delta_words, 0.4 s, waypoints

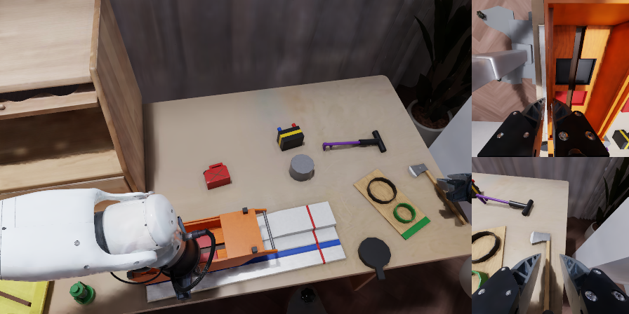R 535 774 433, -23 71 66, 95 0 33, 31. L -74 707 201, 25 97 6, -20 -1 98, 7. Camera 817, 0 84 55, 100 0 0

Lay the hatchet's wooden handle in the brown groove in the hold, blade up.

R left 1 open 1 L left 1 down 1 away 1 tipaway 0 close 7
